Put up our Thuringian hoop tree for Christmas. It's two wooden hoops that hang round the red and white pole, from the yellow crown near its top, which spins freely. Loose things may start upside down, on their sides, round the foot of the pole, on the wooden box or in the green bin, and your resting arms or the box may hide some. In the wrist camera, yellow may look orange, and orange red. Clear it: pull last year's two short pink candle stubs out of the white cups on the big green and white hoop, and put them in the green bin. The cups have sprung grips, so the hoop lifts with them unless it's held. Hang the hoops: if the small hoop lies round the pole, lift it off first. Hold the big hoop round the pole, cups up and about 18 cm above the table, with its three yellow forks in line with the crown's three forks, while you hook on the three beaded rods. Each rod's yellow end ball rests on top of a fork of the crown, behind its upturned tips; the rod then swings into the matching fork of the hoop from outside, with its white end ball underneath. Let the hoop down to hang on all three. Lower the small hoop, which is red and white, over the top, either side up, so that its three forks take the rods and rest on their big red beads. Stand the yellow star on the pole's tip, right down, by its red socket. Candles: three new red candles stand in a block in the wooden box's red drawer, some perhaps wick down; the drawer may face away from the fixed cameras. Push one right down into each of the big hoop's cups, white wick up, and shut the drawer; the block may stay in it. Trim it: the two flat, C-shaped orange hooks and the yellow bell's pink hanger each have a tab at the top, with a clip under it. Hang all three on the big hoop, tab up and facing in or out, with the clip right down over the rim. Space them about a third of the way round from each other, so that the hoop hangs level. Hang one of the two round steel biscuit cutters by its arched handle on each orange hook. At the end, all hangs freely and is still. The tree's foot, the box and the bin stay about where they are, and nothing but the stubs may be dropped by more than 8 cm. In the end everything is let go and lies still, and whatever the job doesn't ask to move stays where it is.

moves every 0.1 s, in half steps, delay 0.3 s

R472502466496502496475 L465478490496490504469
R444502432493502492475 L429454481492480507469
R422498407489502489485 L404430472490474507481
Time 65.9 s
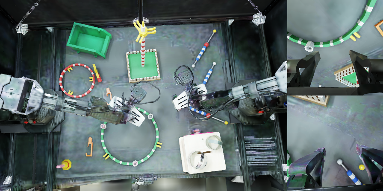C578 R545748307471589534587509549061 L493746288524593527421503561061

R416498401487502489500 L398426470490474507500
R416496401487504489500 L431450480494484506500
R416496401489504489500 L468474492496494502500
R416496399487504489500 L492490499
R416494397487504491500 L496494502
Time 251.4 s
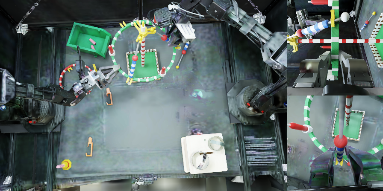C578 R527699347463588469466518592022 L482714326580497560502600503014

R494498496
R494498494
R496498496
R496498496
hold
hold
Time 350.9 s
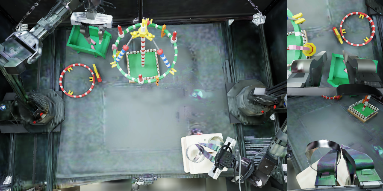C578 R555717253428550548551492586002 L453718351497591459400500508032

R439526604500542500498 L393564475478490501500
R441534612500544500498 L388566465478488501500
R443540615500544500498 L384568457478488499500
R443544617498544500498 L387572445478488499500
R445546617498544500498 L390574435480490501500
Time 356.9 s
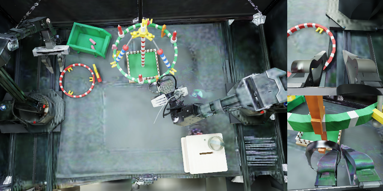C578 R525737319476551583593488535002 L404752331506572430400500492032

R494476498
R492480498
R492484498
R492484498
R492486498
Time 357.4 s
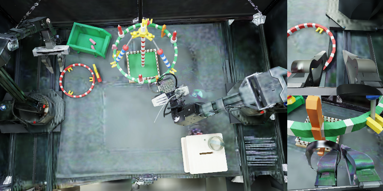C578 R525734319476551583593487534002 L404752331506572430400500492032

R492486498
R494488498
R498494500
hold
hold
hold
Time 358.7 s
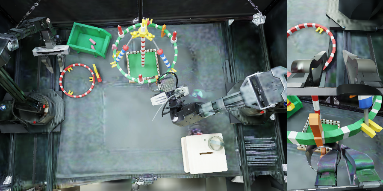C578 R525731319480551584595490528002 L404752331506572430400500492032

R496518504
R498522502
R500520502
R500520500
R502522500
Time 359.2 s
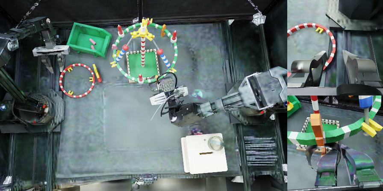C578 R525731319481551584596490528002 L404752331506572430400500492032

R502524500
R504520500
R506520498
R504520496
R506520496
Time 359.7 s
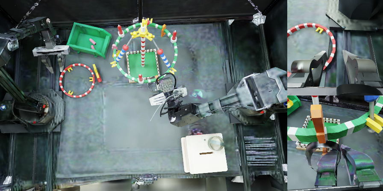C578 R524733319481551584596490528002 L404752331506572430400500492032

R506518496
R504514498
R504514498
R506514498
R504514498
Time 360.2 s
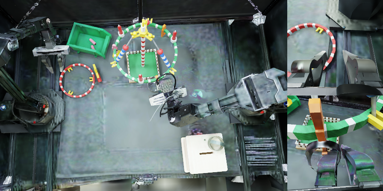C578 R524734319481551584596491527002 L404752331506572430400500492032

R504510498
R502506498
R502504496
R502502496
hold
hold
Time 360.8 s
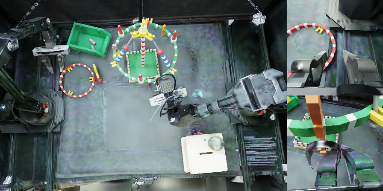C578 R525736319482551584596489527002 L404752331506572430400500492032

hold
hold
R500500500500500500522
R500500500500500500522
R500500500500500500516
hold
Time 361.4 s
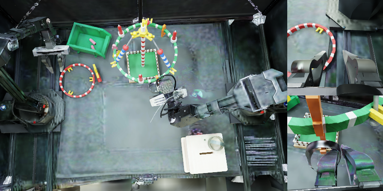C578 R525736319482551584595489528004 L404752331506572430400500492032

hold
hold
hold
hold
hold
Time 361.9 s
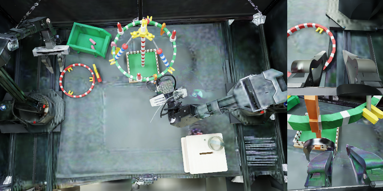C578 R525736319482551584595489528022 L404752331506572430400500492032

hold
hold
hold
hold
hold
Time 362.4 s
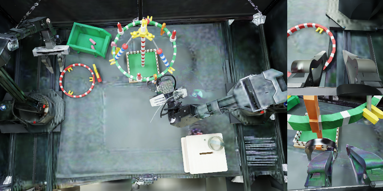C578 R525736319481551584595489528022 L404752331506572430400500492032

hold
hold
hold
hold
hold
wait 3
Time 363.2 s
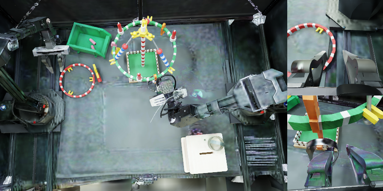C578 R525736319481551584595489528022 L404752331506572430400500492032

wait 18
R503488482
R508478464
R509470448
R508462444
R500476464493482514515
R495492488487462521515
R500508506482448525509
R505516508483442523500
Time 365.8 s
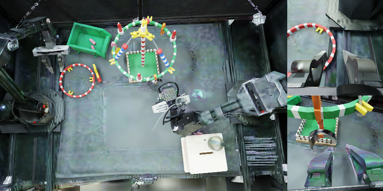C578 R527733311480550584595488529025 L404752331506572430400500492032

R515518517483440521500
R521516521485438521500
R527510520485438519500
R529504518489442515500
R523502511494458508500
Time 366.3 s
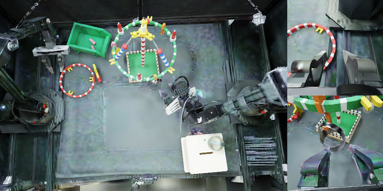C578 R528735311440552561576511564036 L404752331506572430400500492032

R526498500494458506500
R523492491492458505500
R522494493494464504500
R529492484494464498500
R530486468492462496500
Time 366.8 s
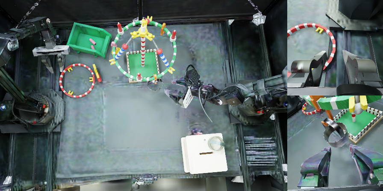C578 R532735312417548528545528585036 L404752331506572430400500492032

R523490477496472494500
R530478464505472486500
R533468446505472482500
R527470458509478487500
R525456445517484489500
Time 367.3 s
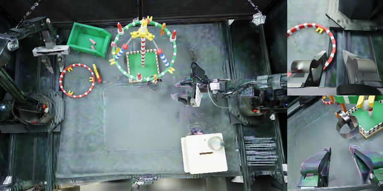C578 R538731305414551501521535591036 L404752331506572430400500492032

R528438430519492489500
R535436414515496491500
R539446422516500495500
R542456435518504499500
R544462437518506501500
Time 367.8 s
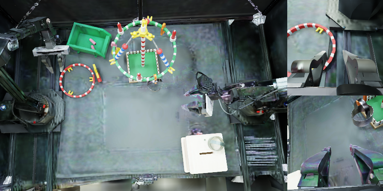C578 R546723292420560495516529594036 L404752331506572430400500492032

R546466435522506507500
R550470433525508510500
R553470425529508522500
R553470421530508532500
R553472419527504542500
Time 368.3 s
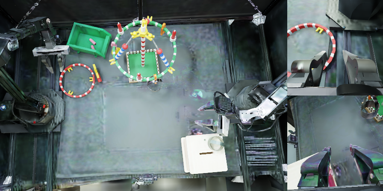C578 R559715275420559505519518597036 L404752331506572430400500492032

R553478421523502544500
R548488437518502537500
R541498450514502529500
R539504460512502525500
R538506464511502523500
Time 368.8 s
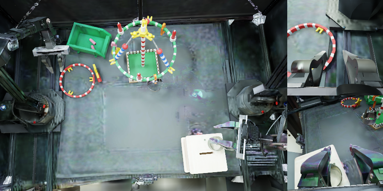C578 R570711260408537514519508598036 L404752331506572430400500492032

R540512470511504521500
R540518476509506521500
R541520481509506521500
R541522483511506519500
R545526487511506521500
